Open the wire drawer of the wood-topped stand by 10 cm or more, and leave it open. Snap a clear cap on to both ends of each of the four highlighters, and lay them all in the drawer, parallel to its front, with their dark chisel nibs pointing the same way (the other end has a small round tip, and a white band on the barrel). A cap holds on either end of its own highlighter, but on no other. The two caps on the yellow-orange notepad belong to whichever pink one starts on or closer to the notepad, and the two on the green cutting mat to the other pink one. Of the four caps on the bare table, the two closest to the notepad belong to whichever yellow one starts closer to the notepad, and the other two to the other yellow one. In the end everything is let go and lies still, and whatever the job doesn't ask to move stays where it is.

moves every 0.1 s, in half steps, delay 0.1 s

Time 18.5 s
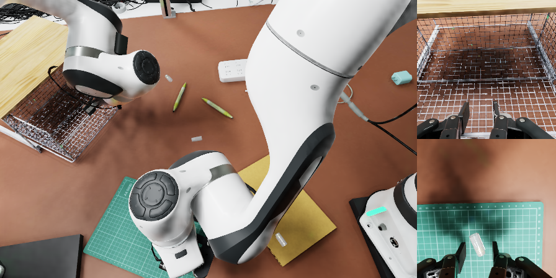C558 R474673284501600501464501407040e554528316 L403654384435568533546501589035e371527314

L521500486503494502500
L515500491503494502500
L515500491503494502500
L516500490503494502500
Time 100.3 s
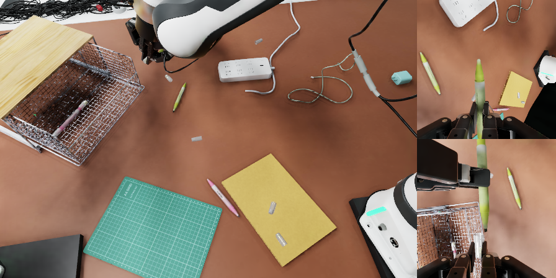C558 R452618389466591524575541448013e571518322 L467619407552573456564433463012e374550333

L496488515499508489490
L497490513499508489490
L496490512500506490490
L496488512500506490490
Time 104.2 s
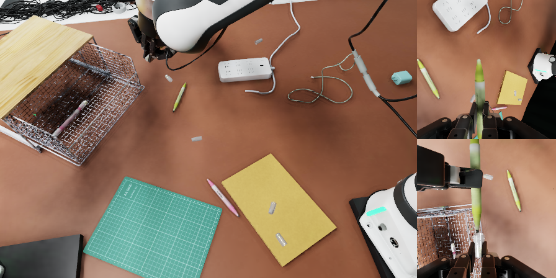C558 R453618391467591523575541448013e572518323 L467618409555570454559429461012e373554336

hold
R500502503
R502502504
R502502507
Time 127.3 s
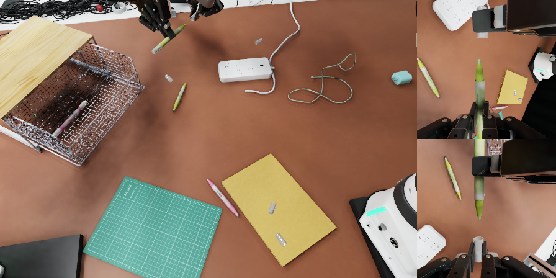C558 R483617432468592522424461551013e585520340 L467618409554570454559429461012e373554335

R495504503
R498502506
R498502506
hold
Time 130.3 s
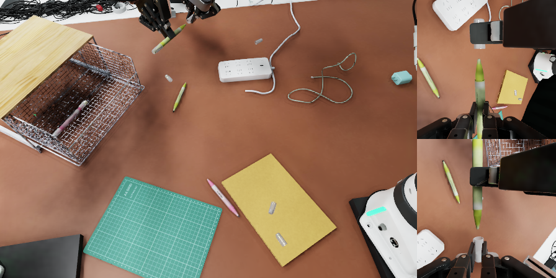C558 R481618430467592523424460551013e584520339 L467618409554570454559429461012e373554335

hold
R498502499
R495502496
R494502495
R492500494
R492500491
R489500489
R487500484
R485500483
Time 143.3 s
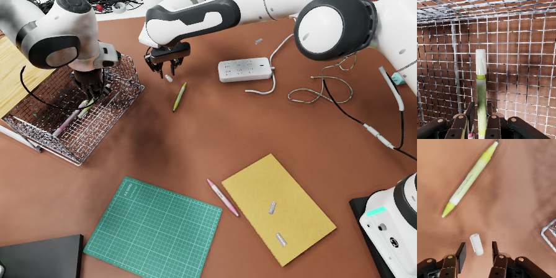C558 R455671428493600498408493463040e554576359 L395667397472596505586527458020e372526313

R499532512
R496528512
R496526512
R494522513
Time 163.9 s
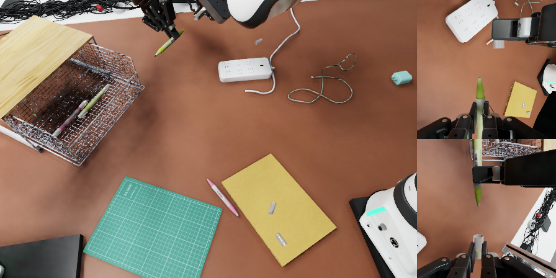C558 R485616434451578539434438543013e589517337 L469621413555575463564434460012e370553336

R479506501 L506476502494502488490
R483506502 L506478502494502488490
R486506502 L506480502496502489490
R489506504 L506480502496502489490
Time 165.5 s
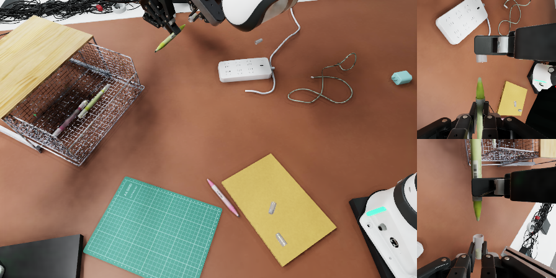C558 R482617433450578538436437544013e587518338 L470618414559570460559429462012e369556338

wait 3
R500500497
R499502494
R498502493
R496502492
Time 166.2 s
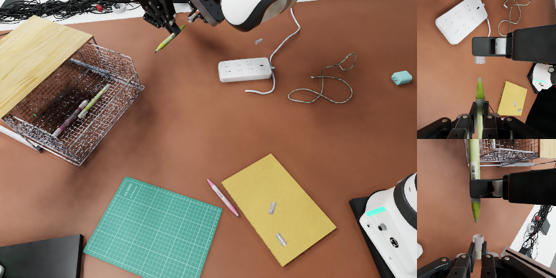C558 R481617432450578538436437544013e587518338 L470618414559570460559429461012e369556338

R498502493
R501500496
hold
R504500498
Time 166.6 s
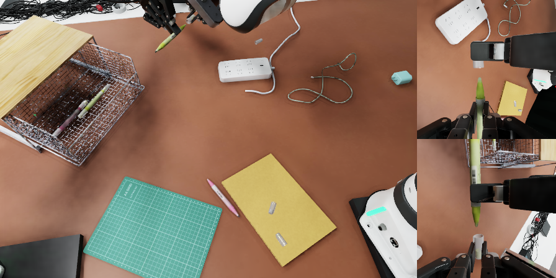C558 R480618432450578537435437543013e586518338 L470618414559570460559429461012e369556338

R504500498
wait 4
R502500497
R502500497
R504500498
R504500498
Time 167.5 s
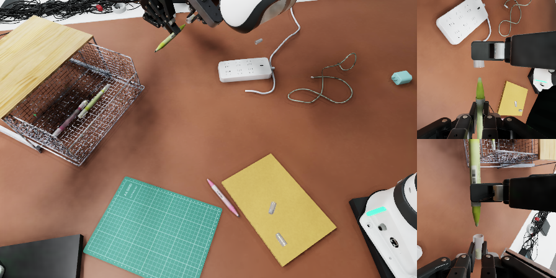C558 R481618432449578537436437544013e586518338 L470618414559571460559429461012e369555338

R504500498
hold
hold
hold
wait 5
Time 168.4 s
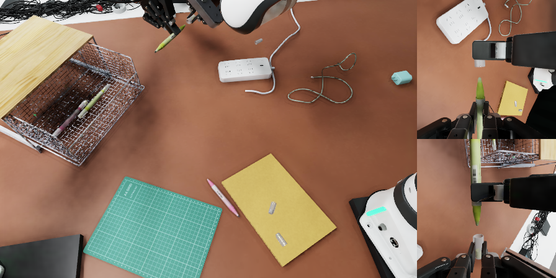C558 R481618432450578538436437544013e586518338 L470618414559571460559429462012e369555338

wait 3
R500500500
R500500497
R498500496
R497500495
R495500493
R493500492
R491500488
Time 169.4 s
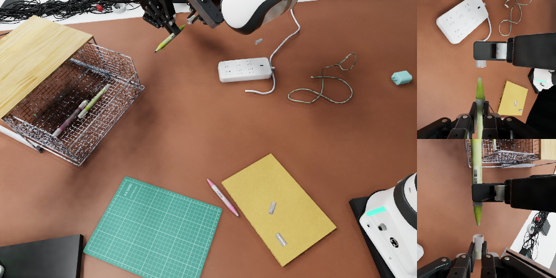C558 R481618431450578538436437544013e586518337 L470618414559571460559429462012e369555338

R491500488
R490500487
R488500486
R487500484
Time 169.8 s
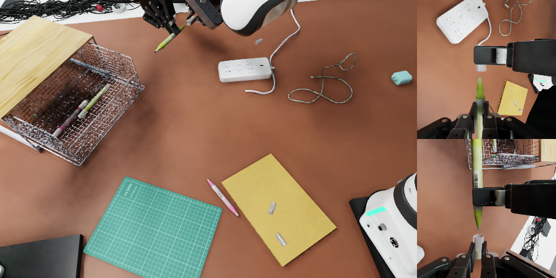C558 R480618430450578538436437544013e586518337 L470618413559571460559429462012e369555338

R485500480
R481498475
R481498472
R483498474
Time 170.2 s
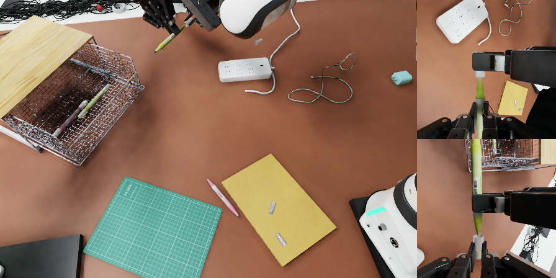C558 R479618428450578537436437544013e585518336 L470618413558571460559429461012e369555337

R484498475
R486498476 L502502507
R484498475 L504500511
R484498475 L506500512
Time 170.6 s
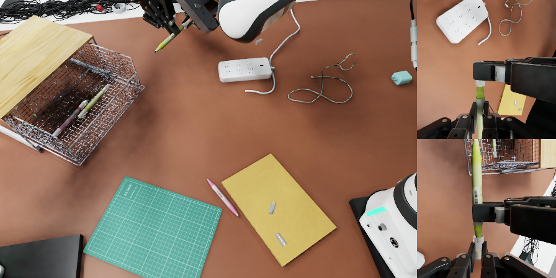C558 R477618426450578538436437544013e584517335 L470618413558571460559429462012e369555337

R484498475 L509500517
R486500479 L512502520
R488500480 L514502521
R486502476 L516504525
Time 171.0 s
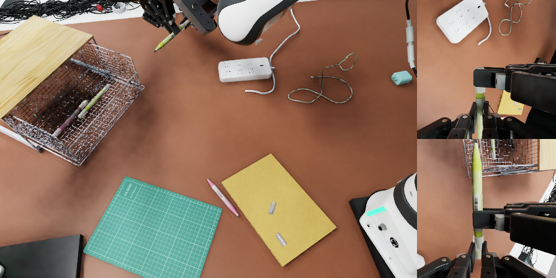C558 R476617424450578538436437544013e584517334 L470617413558571460559429461012e369556338

R483504474 L519506528
R483504474 L517506526
R483504474 L516506525
R481504472 L514506524
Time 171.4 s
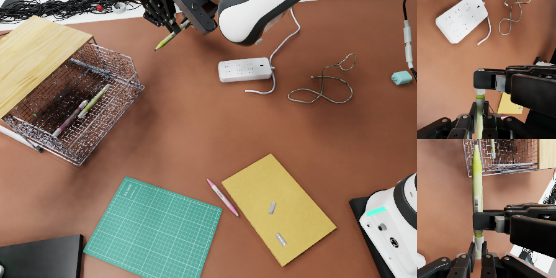C558 R476617424451578539436437545013e583517333 L470617414558571459559429461012e370558338

R480502471 L514504524
R480502471 L513504523
R478502470 L513504523
R478502470 L513504523
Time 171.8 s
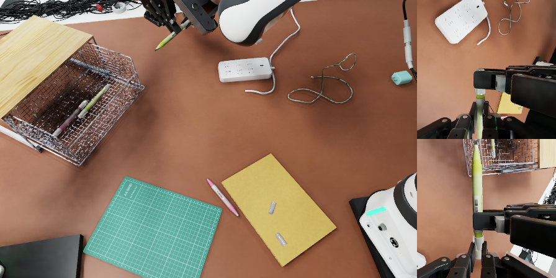C558 R477617425451578539436437545013e583517333 L471617414558571459559429461012e371559339

R478504470 L513506523
R483504476 L509506515
R488504480 L502506507
R490504484 L499506502
R493504487 L495504496
R491502488500494500528 L494502498
R492500491500496500528 L493502499
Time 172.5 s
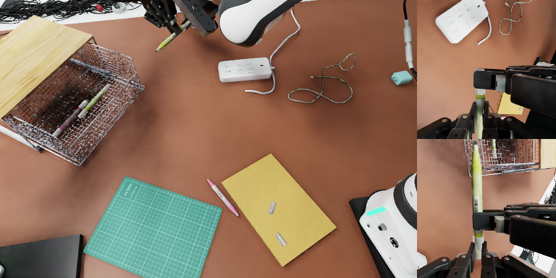C558 R477618424451578539436438545013e583517333 L471618414557571459560430461012e371558338

R492500494500496500527 L493502502
R494500495500496500518 L497500498
R495500496500496500508 L502498494
R495500496 L506494492
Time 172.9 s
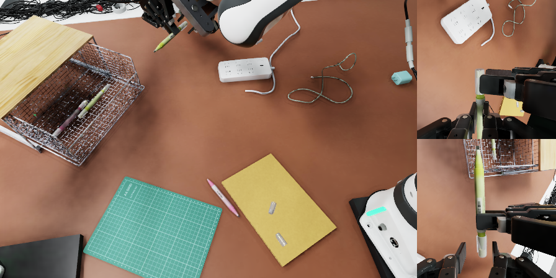C558 R476618423450578538436437545040e584517333 L469619415558572461561430462012e369556338

L506494492
L505494494
L502496497
hold
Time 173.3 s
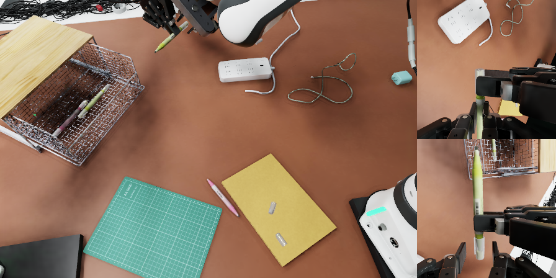C558 R476617423450578538435437544040e584517333 L470618414558571461560430462012e369555338

hold
hold
R511488496
R522474492
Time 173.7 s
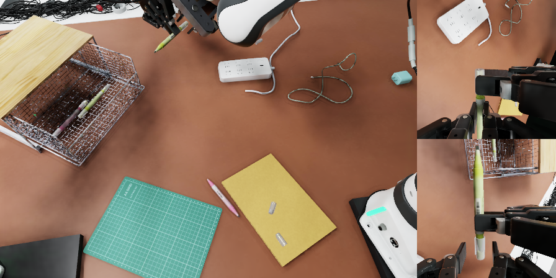C558 R476617423450578538435437544040e584517333 L470618414559571460559429461012e369555338

R550470501497502495500
R575470511490504490500
R587492528487506484500
R586512540487506484500
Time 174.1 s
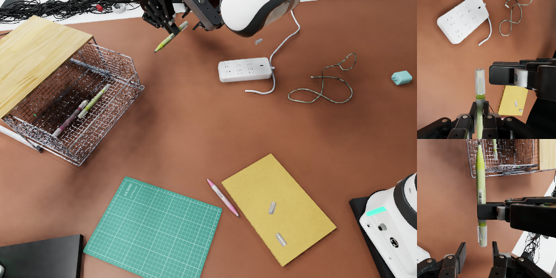C558 R482615424451580536435439546040e588515332 L470618414559571460559429461012e369555338

R578530546486506486500
R567540551484506488500
R558544556483506486500
R550546562483506486500
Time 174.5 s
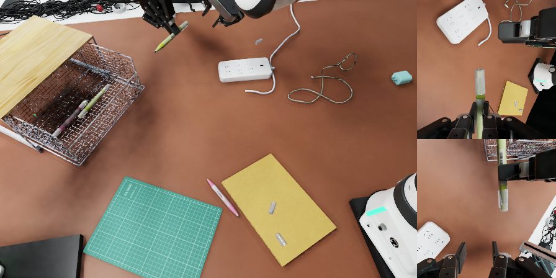C558 R494618429458585533433447551040e591514331 L470618414559571460559429461012e369555338

R548548571484506488500
R549550577484506488500
R552552579486506486500
R533540562490504490500
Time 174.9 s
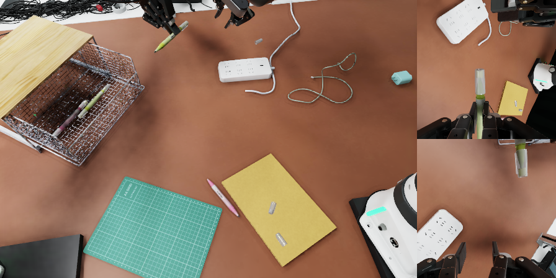C558 R505625437466590526432457559040e592517337 L470618414559571460559429461012e369555338

R532540563490504490500
R536542564489504489500
R548546571486504486500
R556550580487506484500
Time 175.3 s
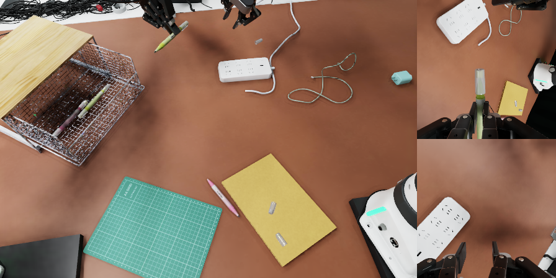C558 R511631444470593521431464563040e592520343 L470618414559571460559429461012e369555338

R558554584487506484500
R558556584488508483500
R557558583488508483500
R557558583488508483500
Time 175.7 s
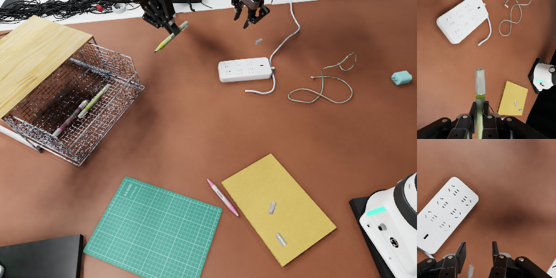C558 R521637452477596515431473567040e593525350 L470618414559571460559429461012e369555338

R555558585486508482500
R555558585486510482500
R557558586488510480500
R549554580491508483500
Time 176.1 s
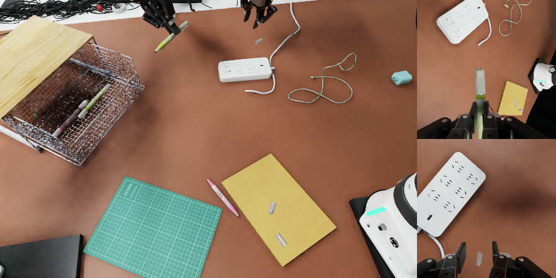C558 R531644461484598508432483571040e593532358 L470618414559571460559429461012e369555338

R549554580491510483500
R546552574491508483500
R538544565494508482500
R533540562495506483500
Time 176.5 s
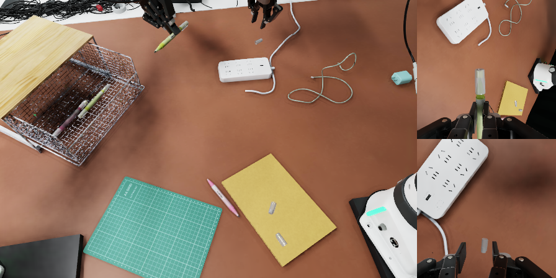C558 R539651469490599503433491574040e592541365 L470618414559571460559429461012e369555338

R528538555497506485500
R524534550497506485500
R521528542498506486500
R517528536500504487500
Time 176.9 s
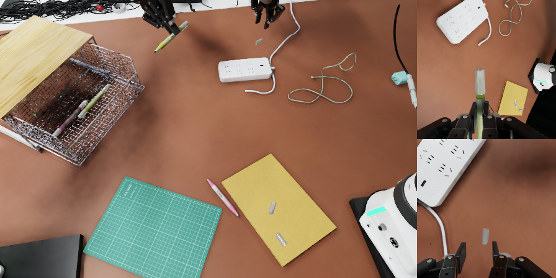C558 R543655474493600499434496575040e592548369 L470618414559571460559429461012e369555338

R515526532500504487500
R513526528500504487500
R513526528501504488500
R510522526501504488500
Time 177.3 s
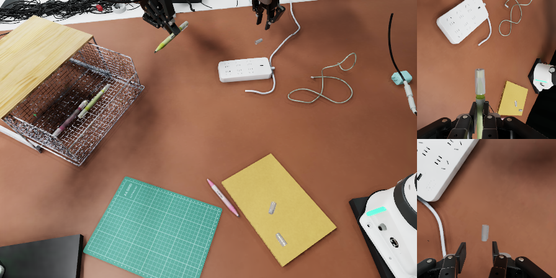C558 R544658476495600498435498576040e591552371 L470618414559571460559429461012e369555338

R510522523501502488500
R509522520503502490500
R508518519503502490500
R508516516503502490500
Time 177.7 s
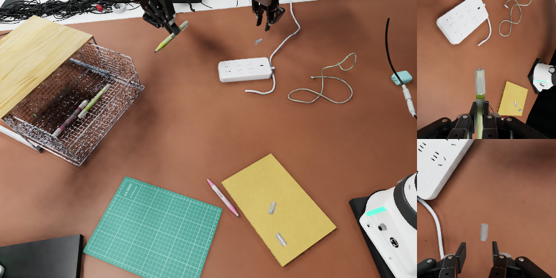C558 R545660476495600497435499576040e591554372 L470618414559571460559429461012e369555338

R506512518503502490500
R506510518503502490500
R509508517503502490500
R509508517503502490500
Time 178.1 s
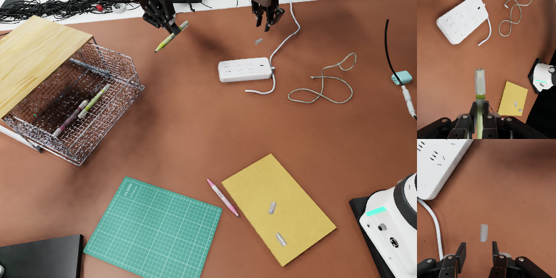C558 R545660477496600497435499576040e590555372 L470618414559570460559429461012e369555338

R506508515503504492500
R503506510502504494500
R501504506
hold
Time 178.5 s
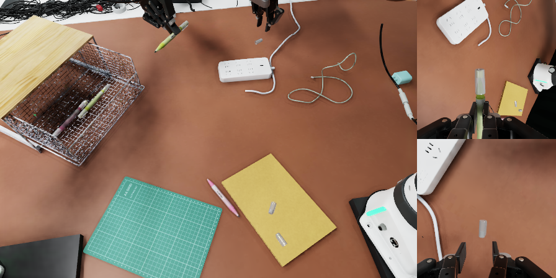C558 R545662478500600499436501576040e589557373 L470618414559570460559429461012e369555338

hold
hold
hold
hold
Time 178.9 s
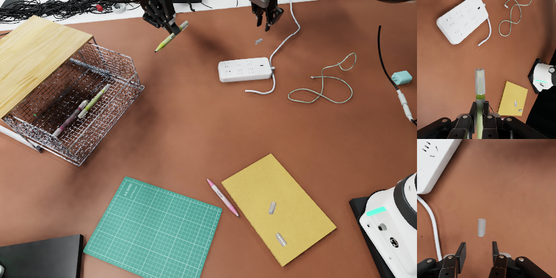C558 R546662479500600499436501577040e588558373 L470618414559570460559429461012e369555338

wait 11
R495514493500504500500
R491530493500508500500
R486546492500512500500
R482552496502512501500
R479554504503512502500
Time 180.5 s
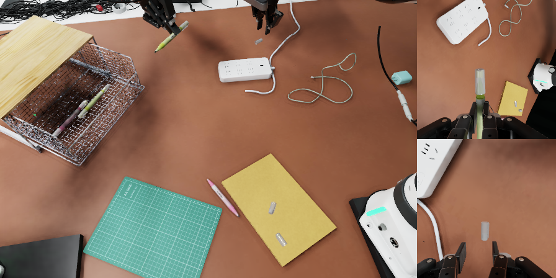C558 R546664477501600497438503579040e588558373 L470618414559571460559429462012e369555338

R481548508506508502500
R486540512506506502500
R487532513506504502500
R490526513506502499500
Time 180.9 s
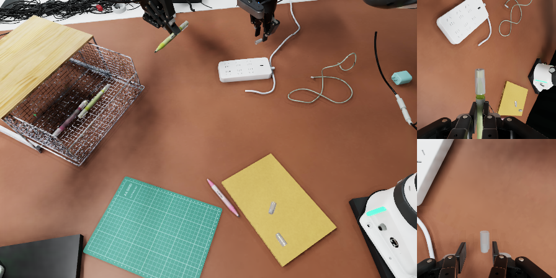C558 R544671476500600496442503582040e588561374 L470618414559571461559429461012e369555338

R492526514506502499500
R490526515506502499500
R492520517507500501500
R492518519507500501500
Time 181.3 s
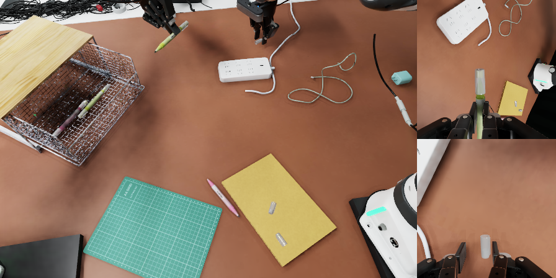C558 R544674475500600496443503582040e587562374 L470618414559571460559429461012e369555338

R492516519507500501500
R494514518506500499500
R494512518506500499500
R494510518506500499500
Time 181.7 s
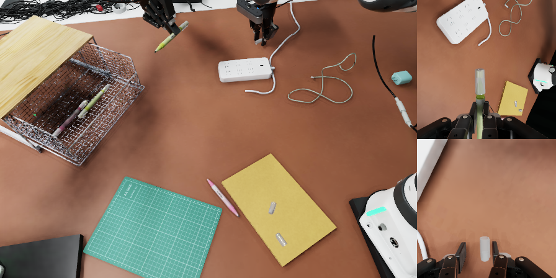C558 R544675475500600496443503582040e587563375 L470618414559571460559429461012e369555338

R494508521506500499500
R494506521507500501500
R494506518506500499500
R494506513
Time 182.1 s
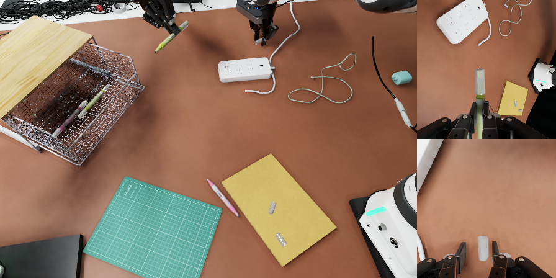C558 R544676476500600497443502582040e587564375 L470618414559571460559429461012e369555338

R495504509
R496500505
hold
hold
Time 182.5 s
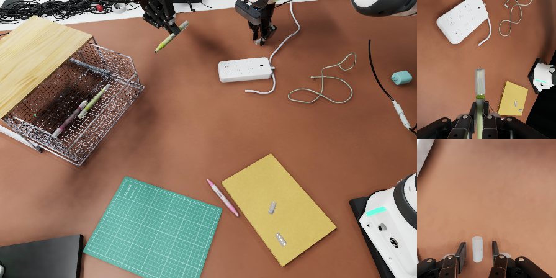C558 R543677478500600499443501582040e586565375 L470618414559571460559429461012e369555338

hold
hold
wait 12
R502500497500500500460
R502500497500500500460
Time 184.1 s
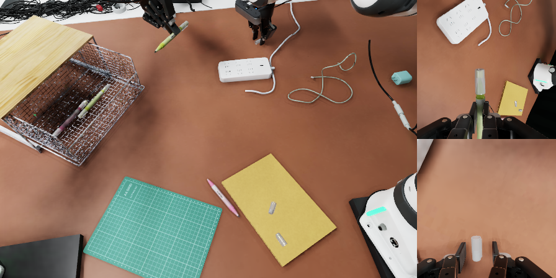C558 R543676478500600499443501582038e586565375 L470618414559571460559429461012e369555338

R502500497500500500464
R502500497500500500474
R502500497500500500483
R502500497500500500488
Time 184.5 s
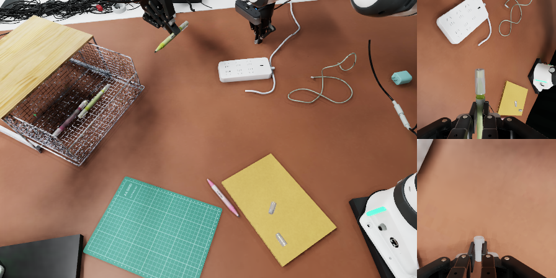C558 R543676478500600499443501582013e586565375 L470618414559571460559429461012e369555338

R502500497500500500488
R502500497500500500488
hold
hold
